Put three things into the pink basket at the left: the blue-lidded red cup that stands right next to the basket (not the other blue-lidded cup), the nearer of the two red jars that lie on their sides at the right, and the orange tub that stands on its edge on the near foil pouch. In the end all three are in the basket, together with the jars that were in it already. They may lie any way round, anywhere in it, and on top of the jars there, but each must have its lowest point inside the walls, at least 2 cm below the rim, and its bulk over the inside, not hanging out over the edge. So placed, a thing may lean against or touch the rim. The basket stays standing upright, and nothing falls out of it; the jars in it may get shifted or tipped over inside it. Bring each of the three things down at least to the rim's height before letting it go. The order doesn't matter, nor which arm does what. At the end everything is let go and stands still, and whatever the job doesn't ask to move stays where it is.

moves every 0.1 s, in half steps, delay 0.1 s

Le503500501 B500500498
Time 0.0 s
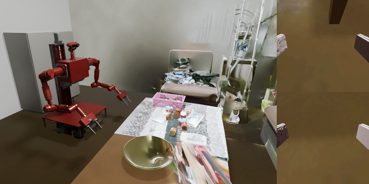C521 R409736615568567470460500408094e293696660 L473751807567568471461499408095e360699860 E500532

L502504510504504500500e508498514
L507502510506510499500e518496523
L512502512511514500500e529494531
L514502513513516501500e538490538
L515500515515520500500e546486546
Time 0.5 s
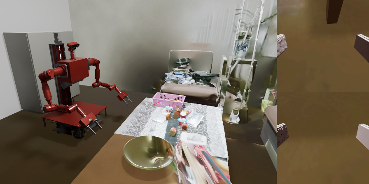C521 R409736615568567470460500408094e293696660 L474751805564569468454502411095e365698864 E500532

L518500521517524499500e551480552
L518500527518526501500e559474555
L518500538520528502500e566466561
L518498547525530502500e570456566
L518498557528530503500e572446567
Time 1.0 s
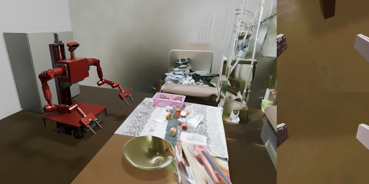C521 R409736615568567470460500408094e293696660 L478750809555575463433514427095e381691877 E500532

L518494573528530505500e573434569
L516490587532530508500e571424568
L515484605534530509500e567412569
L511476615533528510500e560404568
L509466631533524512500e553392567
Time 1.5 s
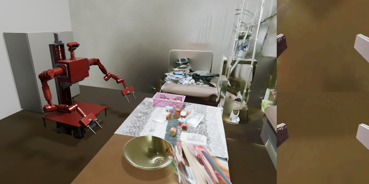C521 R409736615568567470460500408094e293696660 L481747828539588471413524457094e400672894 E500532

L504456644532522514500e545382563
L497446654531518515500e532376560
L490434659531514515500e520370557
L482422660529510516500e508368549
L474412657522506516500e495368544
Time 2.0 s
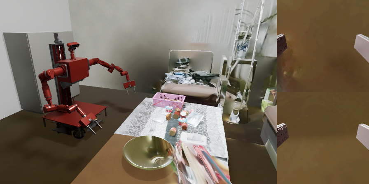C521 R409736615568567470460500408094e293696660 L479733864521597490404519482094e409641909 E500532

L464402653518502516500e482368538
L455398642516500517500e472372532
L448394631513496516500e463378525
L442388619507492512500e450382521
L438390603504490509500e442388516
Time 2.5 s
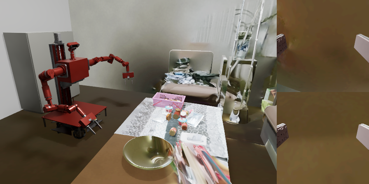C521 R408736615568567470460500408094e293696660 L467708899505600503401505486094e404608918 E500532

L433394588499490507500e437396510
L430404576499490507500e436408504
L436406563494488502500e433418501
L438414549494488501500e433428496
L443422540495488498500e436436493
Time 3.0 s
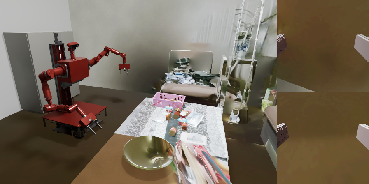C521 R409736615568567470460500408094e293696660 L449682917498600498402498479094e387584920 E500532

L451432532492490497500e441446490
L458440525494492496500e448456490
L465450520496492495500e455466491
L472460516496494495500e464474492
L481470512497496497500e475480493
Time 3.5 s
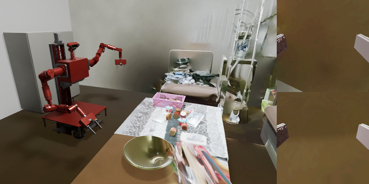C521 R409736615568567470460500408094e293696660 L438667922502599490404499472094e374572918 E500532

L489482509e487488495
L495492509e494494496
L498496510
L498496510
L498496510
L501498506
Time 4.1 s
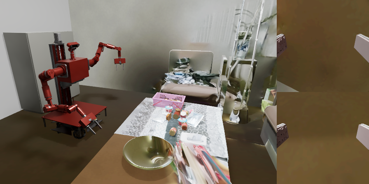C521 R409736615568567470460500408094e293696660 L436664922503599488404499471094e371570918 E500532

hold
B505499496
B510498492
B514497490
B517496488
B518495488
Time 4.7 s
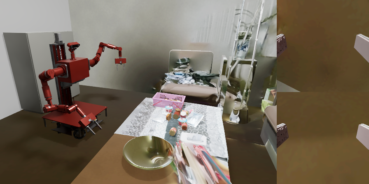C521 R408736612568567470459500409094e294696659 L439664920502599488404499472094e374570916 E500532

B518495488
B518495488
B518495487
B518495487
B518495487
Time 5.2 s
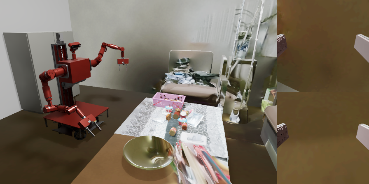C521 R409736605567567468456500410094e295696656 L449664912502599488403499475094e384570910 E500532

B518495487
B518495488
B518495488
B518495488
B518495488
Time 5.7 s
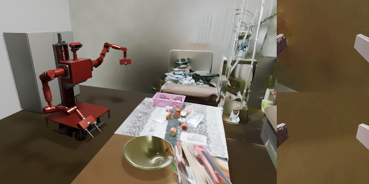C521 R408736599566567465453500412094e297696652 L458664904502599488403499478094e393570903 E500532

B518495488
B519495488
B519496487
B519496487
B518495487
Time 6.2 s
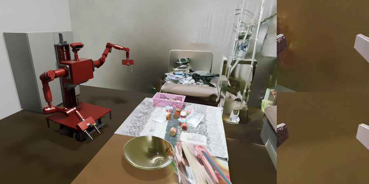C521 R408736591564567463450500413094e298696648 L468664894501599488402499481094e403570896 E500532

B518495488
B518495488
B518495488
B518495488
B518495487
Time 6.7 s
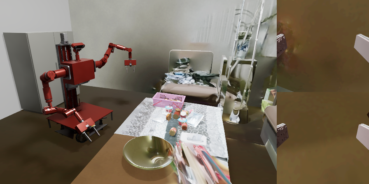C521 R408736585563567462448500415094e300696645 L476664887501599488401499484094e411570890 E500532

B518495487
B518495487
B518496488
B518496488
B518496488
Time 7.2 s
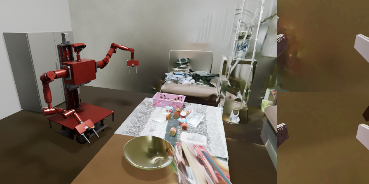C521 R407736578562567460445500416094e301696642 L485664877501599488401499487094e420570883 E500532

B519495488
B519495488
B519495487
B518495487
B518495487
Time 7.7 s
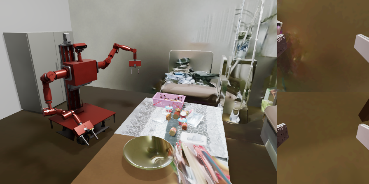C521 R406736571561567458443500418094e302696638 L493664868500599488401499490094e428570876 E500532

B518495487
B518495488
B518495488
B518496488
B518496488
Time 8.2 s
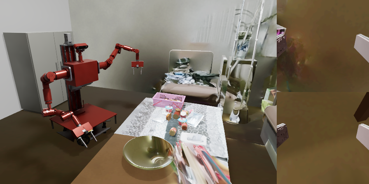C521 R405736564559567456440500420094e303696635 L501664858500599488400499493094e436570868 E500532

B519496488
B519495487
B519495487
B518495487
B518495488
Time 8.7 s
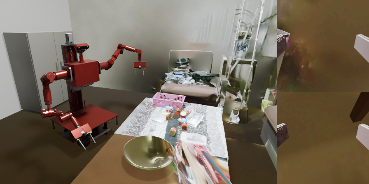C521 R403736557558567454438500422094e304696631 L509664848500599488400499496094e445570860 E500532

B518495488
B518495488
B518496487
B518496487
B518496487
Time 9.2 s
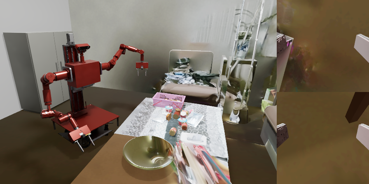C521 R402736551557567452435500424094e304696627 L516664838499599488400499499094e452570852 E500532

B519495487
B519495488
B519495488
B518495488
B518496488
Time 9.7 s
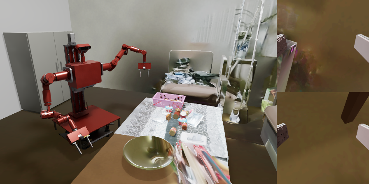C521 R400736544555567450433500426094e305696624 L523664828499599488400499502094e460570844 E500532

B518496487
B518496487
B519495488
B519495488
B519495488
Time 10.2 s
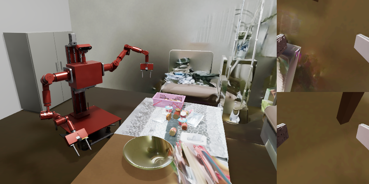C521 R398736538554567449431500428094e305696620 L530664818499599488400499505094e467570835 E500532

B518496488
B518496487
B518496487
B518495488
B518495487
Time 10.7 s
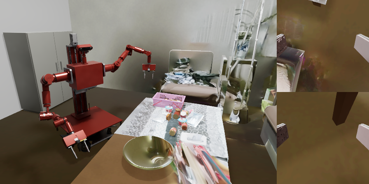C521 R396736531552567447428500430094e306696616 L536664807498599488400499508094e474570826 E500532

B518495488
B519496488
B519496487
B519496487
B518495487
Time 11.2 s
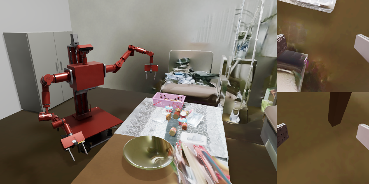C521 R394736525550567446426500432094e306696613 L542664796498599488401499512094e481570817 E500532

B518495488
B518495488
B518496488
B518496488
B518496488
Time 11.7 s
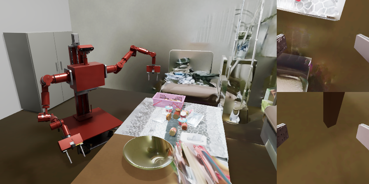C521 R391736518549567444424500435094e306696609 L548664785497599489401499515094e487570808 E500532

B519496488
B519496487
B519495487
B518495487
B518495488
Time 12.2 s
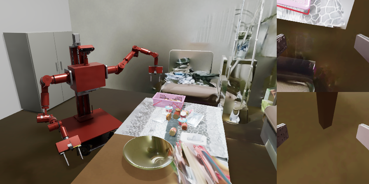C521 R388736512547567443422500437094e306696605 L554664773497599489402499518094e493570799 E500532

B518496488
B518496488
B518496488
B519496487
B519496487
